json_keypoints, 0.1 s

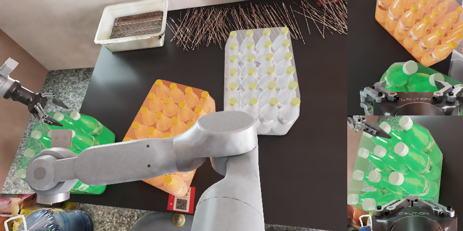R 272 277 255, 22 53 -82, 20 -85 -49, 0. L 440 360 269, -12 -51 -85, -87 -36 33, 101. Camera 154 -211 858, 43 23 -87, 11 -97 -21
{"right": {"points": [246.4, 214.0, 353.3, 270.5, 285.7, 259.6, 274.4, 268.7, 249.8]}, "left": {"points": [453.3, 421.2, 371.8, 386.9, 338.4, 289.4, 492.1, 382.5, 249.1]}}

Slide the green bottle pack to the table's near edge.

{"right": {"points": [234.4, 227.0, 354.1, 259.3, 301.0, 262.4, 263.1, 284.3, 252.1]}, "left": {"points": [449.3, 424.4, 369.9, 382.2, 342.1, 287.4, 487.6, 385.5, 247.1]}}
